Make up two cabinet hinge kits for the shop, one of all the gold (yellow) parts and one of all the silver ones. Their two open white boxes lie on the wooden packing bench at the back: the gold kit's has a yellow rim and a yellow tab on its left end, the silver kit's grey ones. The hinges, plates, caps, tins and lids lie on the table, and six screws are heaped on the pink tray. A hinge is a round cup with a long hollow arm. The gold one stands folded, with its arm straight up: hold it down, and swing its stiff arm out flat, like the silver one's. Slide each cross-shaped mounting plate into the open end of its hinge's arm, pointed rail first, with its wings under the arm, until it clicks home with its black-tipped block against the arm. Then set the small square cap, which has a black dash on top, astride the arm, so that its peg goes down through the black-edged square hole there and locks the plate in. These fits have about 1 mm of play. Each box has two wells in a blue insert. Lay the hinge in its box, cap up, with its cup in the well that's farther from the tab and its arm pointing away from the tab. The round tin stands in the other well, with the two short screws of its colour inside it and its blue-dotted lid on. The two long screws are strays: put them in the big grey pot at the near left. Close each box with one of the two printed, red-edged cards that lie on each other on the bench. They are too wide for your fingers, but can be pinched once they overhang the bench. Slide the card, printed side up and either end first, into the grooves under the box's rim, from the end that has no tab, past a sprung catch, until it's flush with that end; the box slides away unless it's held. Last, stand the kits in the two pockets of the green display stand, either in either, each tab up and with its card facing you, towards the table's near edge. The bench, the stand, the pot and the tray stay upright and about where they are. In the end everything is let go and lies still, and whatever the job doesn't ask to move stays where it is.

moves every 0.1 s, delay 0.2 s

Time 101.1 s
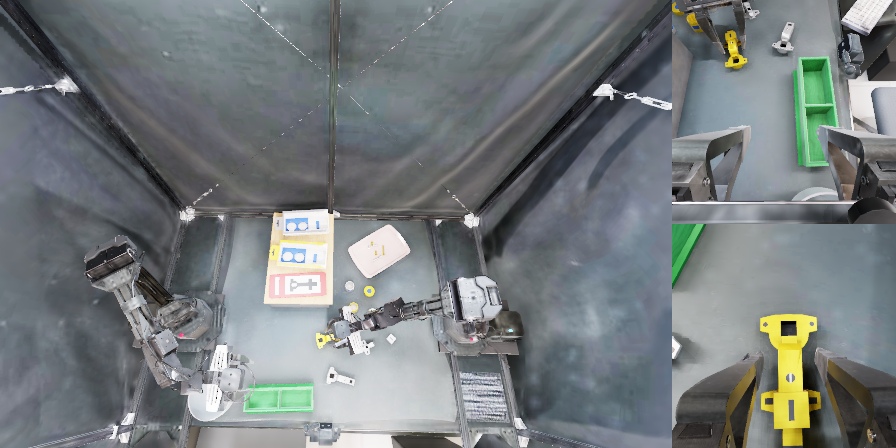C563 R501773279423561481476500597038 L449735251561579499502500600062

R500500500500500500475
R500500500501500500483
R500500500501500500483
R500500499500500500483
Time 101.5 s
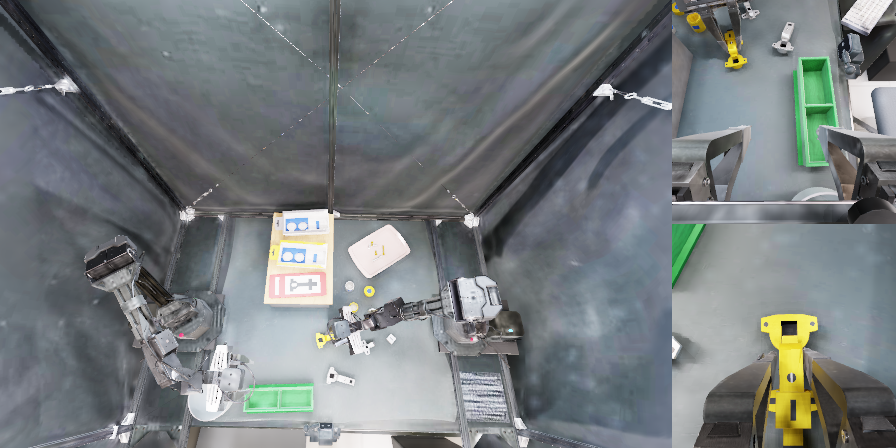C563 R501773279423561481476500597018 L449735251561579499502500600062

R499492500500500502490
R499484502500500503490
R497470508497501506490
R493458514494501509490
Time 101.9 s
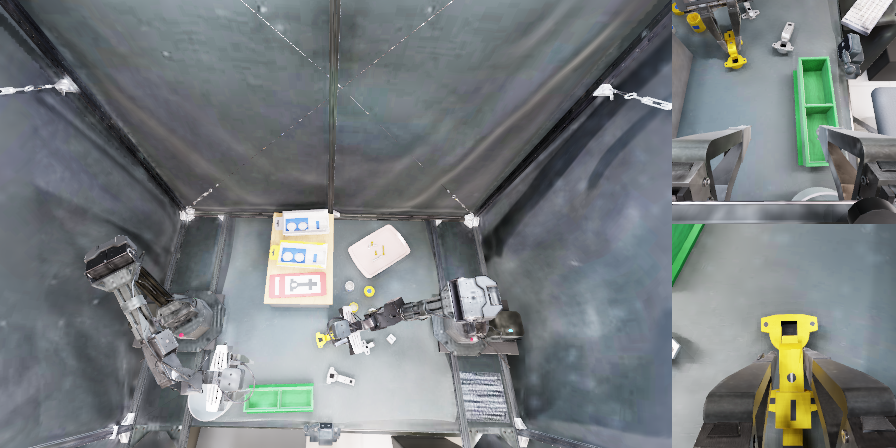C563 R501772279423561481476500597018 L449735251561579499502500600062

R490452523492501510490
R488450529491500510490
R486450533491499509490
R483449535492498508490
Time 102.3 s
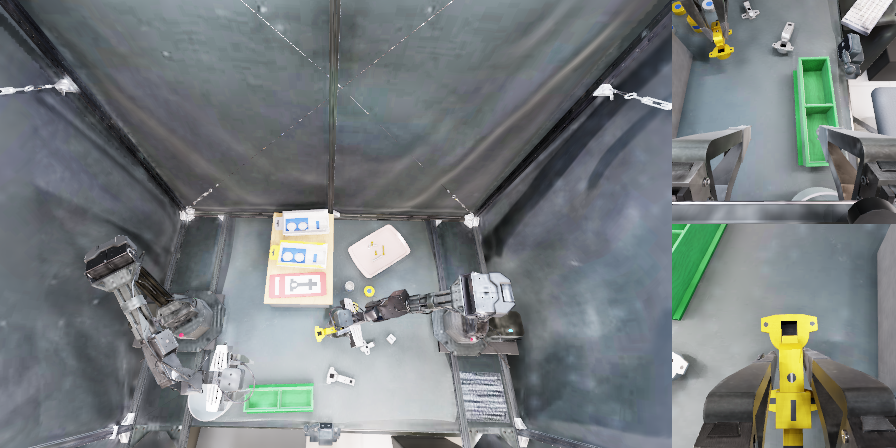C563 R500762284419554478478507597018 L449735251561579499502500600062

R483451536495497506490
R483453539497497504490
R482455541500497501490
R482456544502497499490
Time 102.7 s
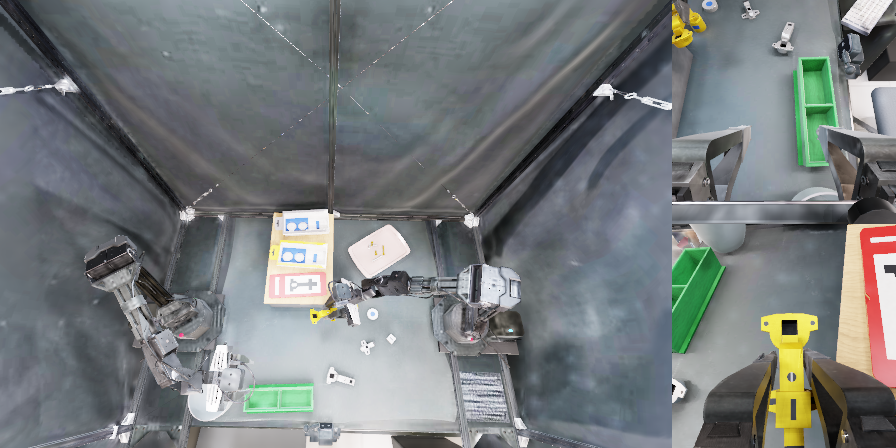C563 R496749296417548471478519596018 L449735251561579499502500600062

R482458554505500497490
R483464550506500495490
R483470544508501493490
R483473540509502492490
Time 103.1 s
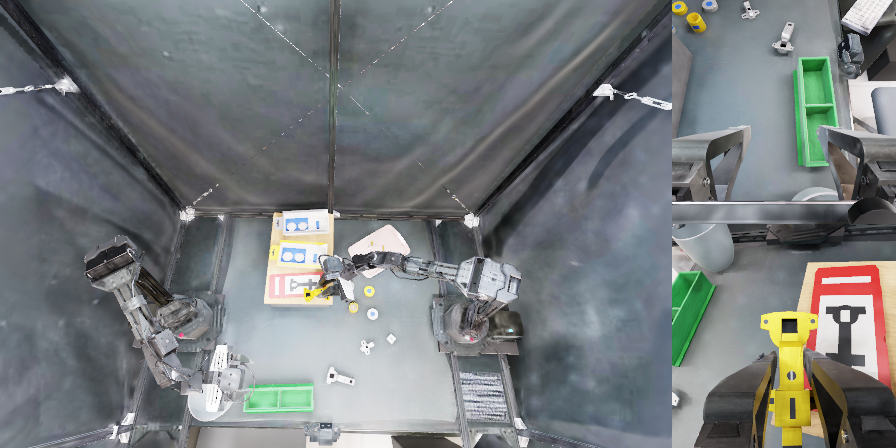C563 R491736311420552469477521595018 L449735251561579499502500600062

R485476534508502494490
R485479535509505494490
R485480540510508493490
R486481536509507494490
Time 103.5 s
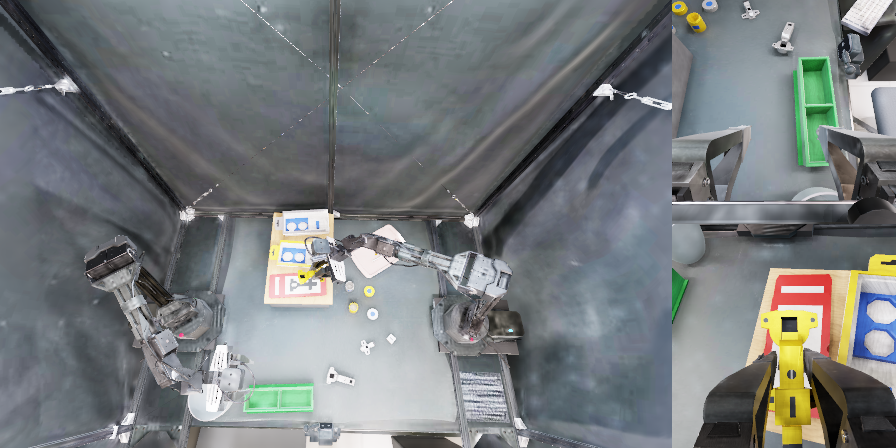C563 R486731323427563475482517597018 L449735251561579499502500600062

R487487533509507494490
R487492530508508494490
R488493526507508495490
R489491518506505497490
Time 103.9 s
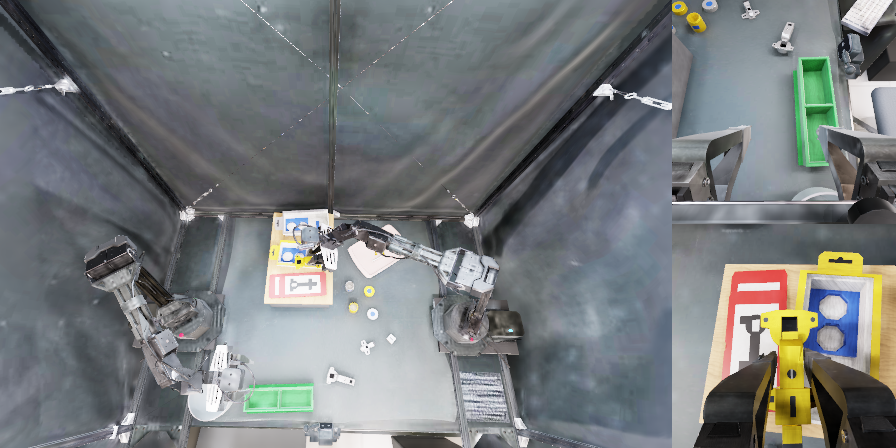C563 R483730335434574487492510599018 L449735251561579499502500600062

R491493511505504498490
R491496506504504498490
R491496503504503499490
R491494502504502499490
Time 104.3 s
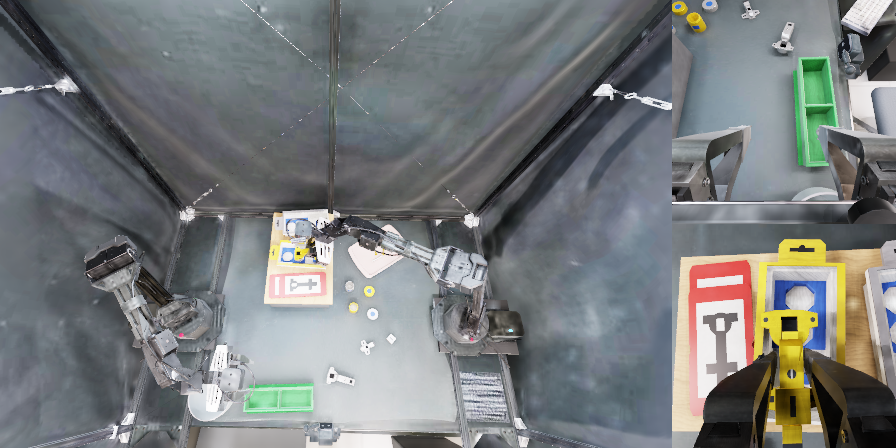C563 R482732342440580496501505600018 L449735251561579499502500600062

R492493501503502500490
R492491500503501501490
R492491500503502501490
R492492499503502501490
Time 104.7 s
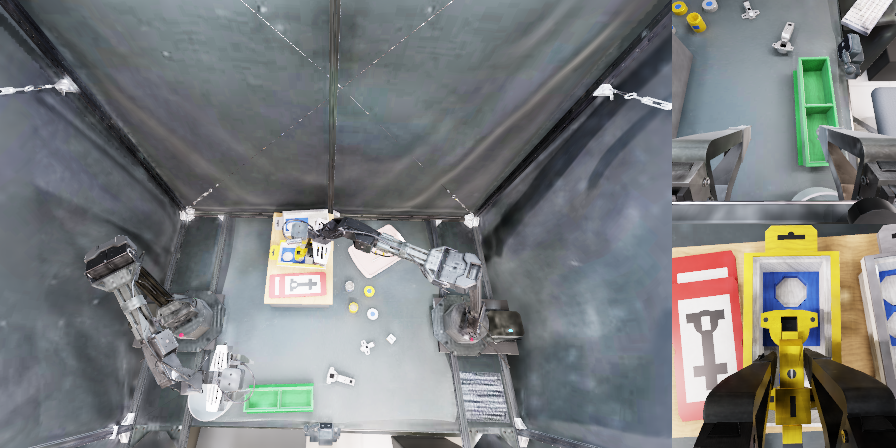C563 R482736344445584500505503600018 L449735251561579499502500600062

R492491498503501501490
R492487498502500503490
R492486498502499504490
R492485499501499504490
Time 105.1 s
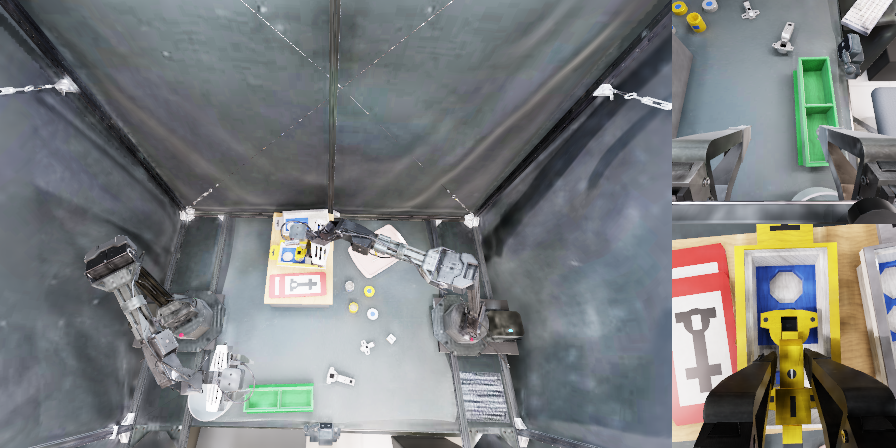C563 R482738344449586503508501600018 L449735251561579499502500600062

R492485499501499504490
R492485498501500504490
R494489498501500504490
R496491498501500503490
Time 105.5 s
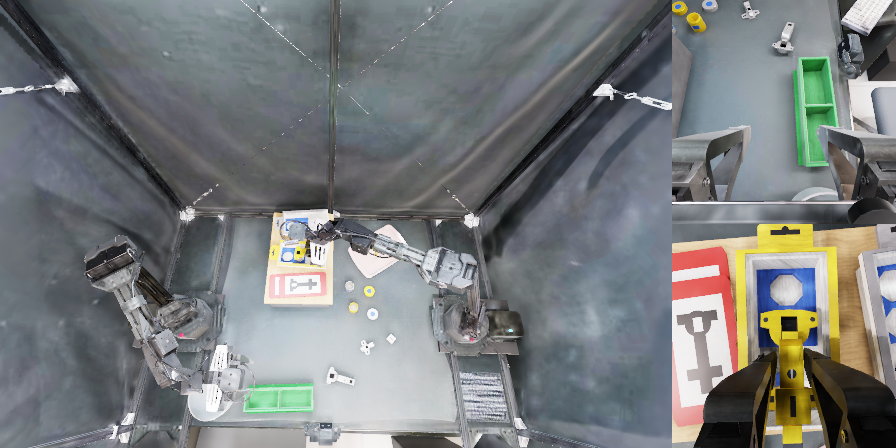C563 R481737344448585503508501600018 L449735251561579499502500600062

R498492499
R499494499
R499494500
R499494500
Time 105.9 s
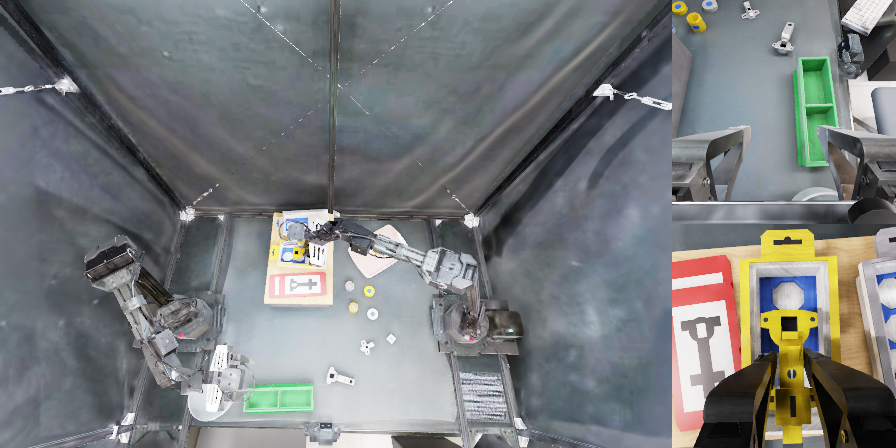C563 R480736344446584504507500600018 L449735251561579499502500600062

R500495500
R500497501
R500499500
R501500500
hold
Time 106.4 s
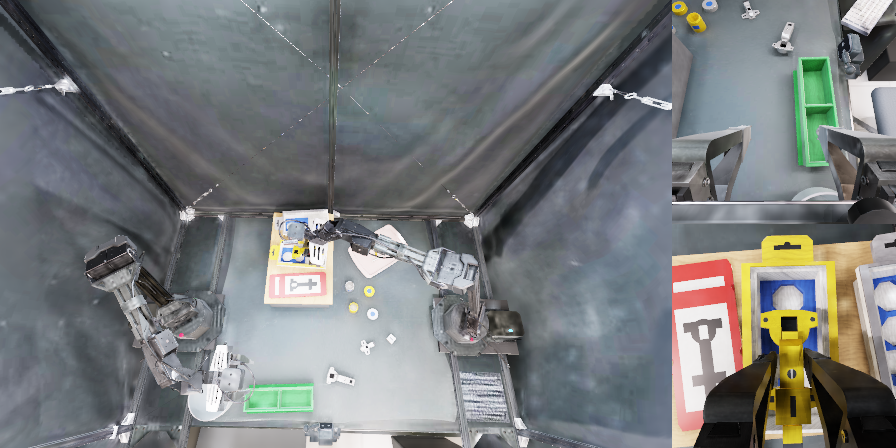C563 R480734344445584504507500600018 L449735251561579499502500600062

hold
hold
hold
R501506501
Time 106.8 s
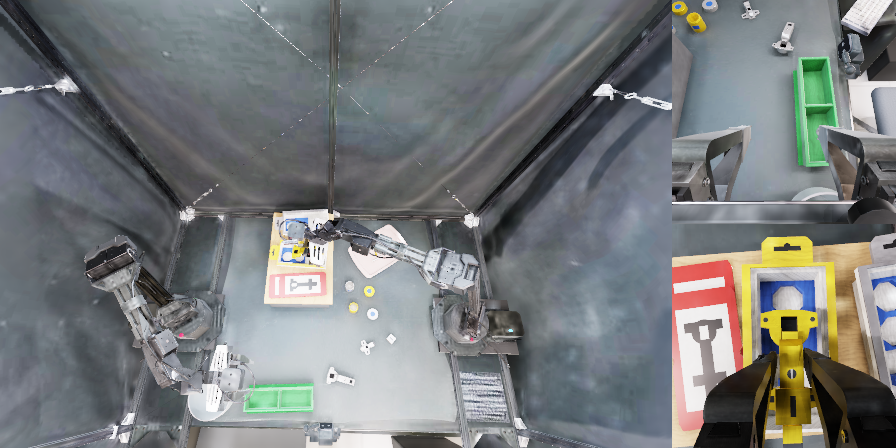C563 R480734344445584504507500600018 L449735251561579499502500600062

R501510501500499499490
R502514500
R503518500500499497490
R503518500500499497490
R502518500500499497490
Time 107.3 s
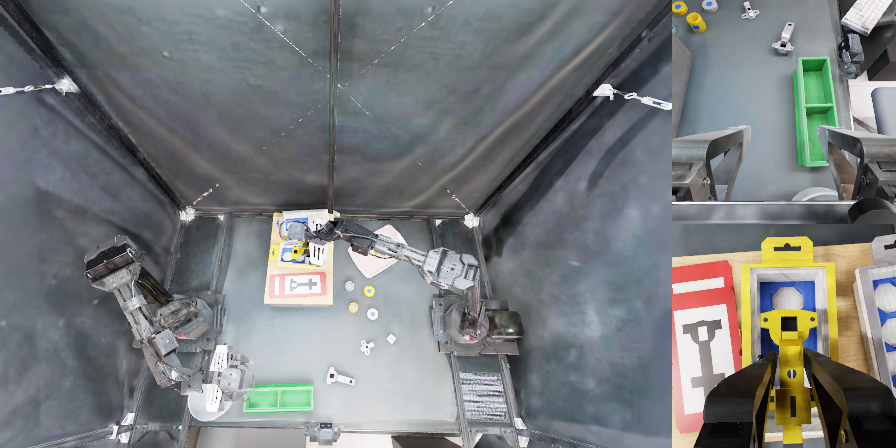C563 R480735344445583504507500600018 L449735251561579499502500600062

R503520501501499497490
R503522501500499497490
R503521500500499496490
R502518499499499497490
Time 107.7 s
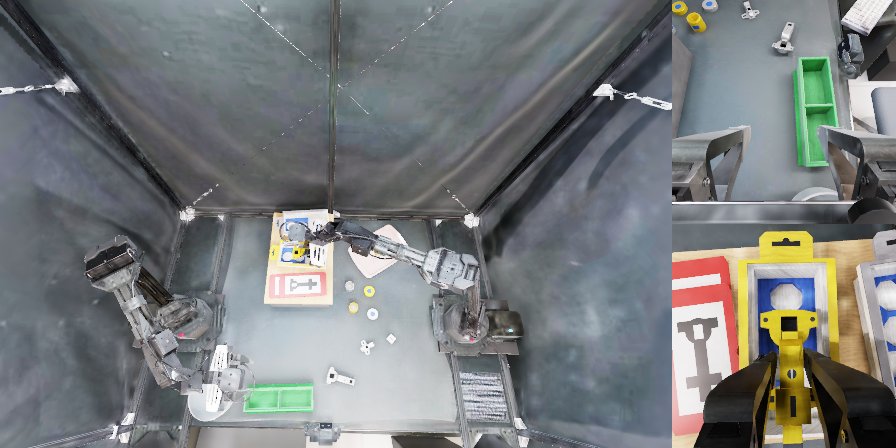C563 R480737344445583505507499600018 L449735251561579499502500600062

R502517500499499497490
R502517500499499497490
R502517499499499497490
R502516499499500497490
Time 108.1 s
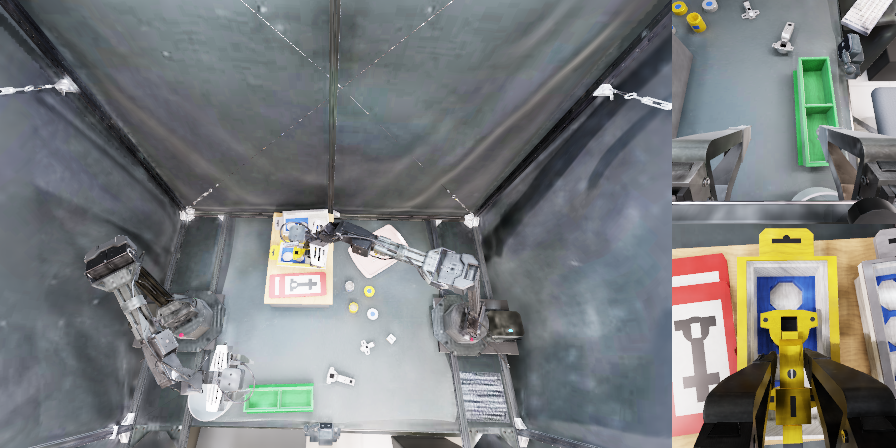C563 R480737344445583505506498600018 L449735251561579499502500600062

R502512500
R501507501
R501504501
R500502500
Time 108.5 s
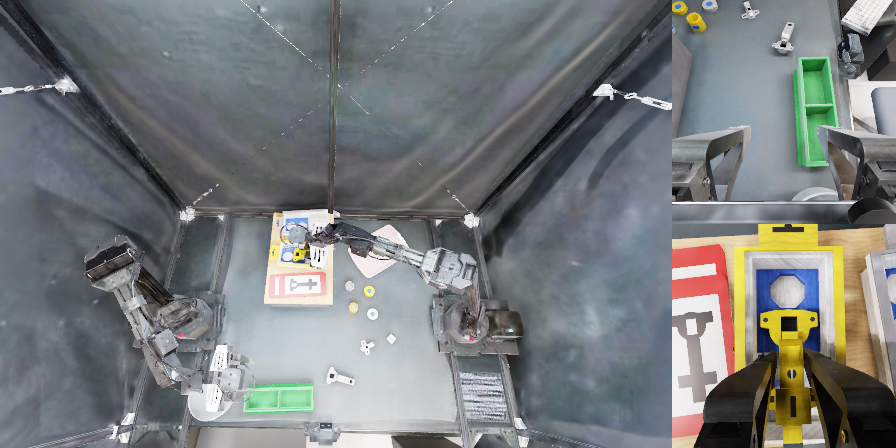C563 R480741344447584504506499600018 L449735251561579499502500600062

hold
hold
hold
hold
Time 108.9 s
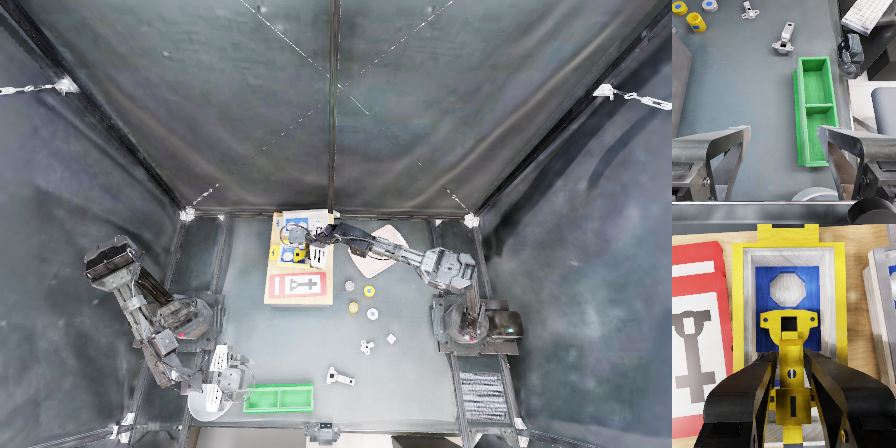C563 R481741344447585504506499600018 L449735251561579499502500600062

R500501500
R500503501500500499490
R500504500
R499504500
R498503500
R496502500
R496501500
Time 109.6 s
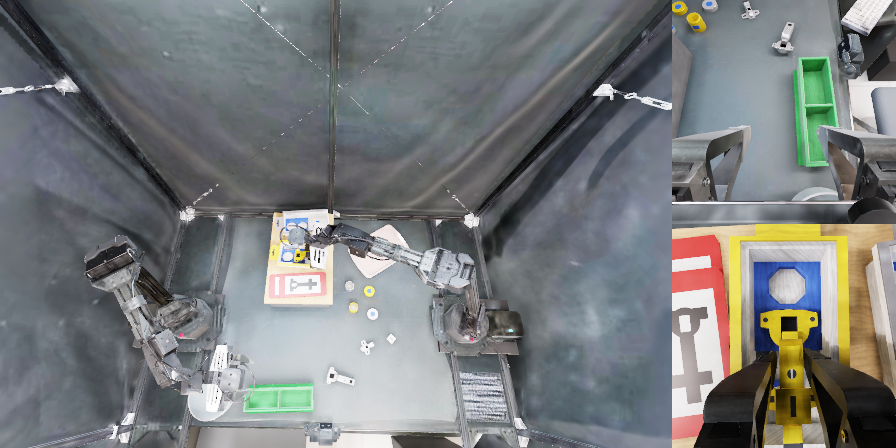C563 R481743344448586504506499600018 L449735251561579499502500600062

R496499500
R497499500
R498499500500500500490
R498498500
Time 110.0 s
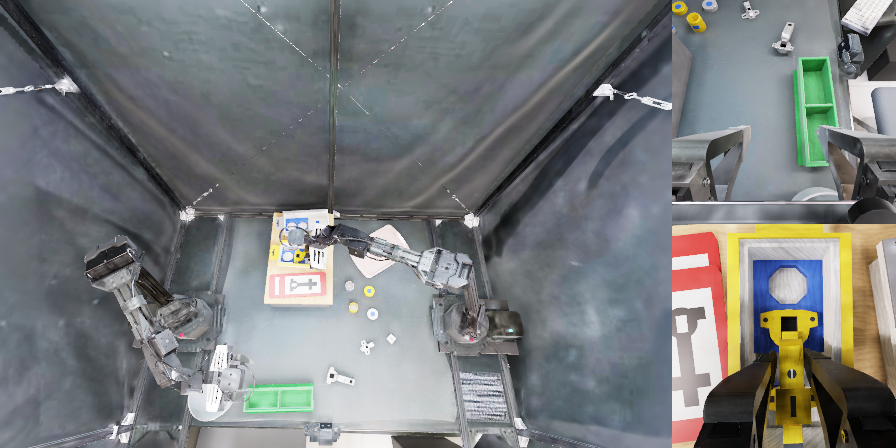C563 R480745344449586504506499600018 L449735251561579499502500600062

R497497500
R498497500
R498496500
R497496500
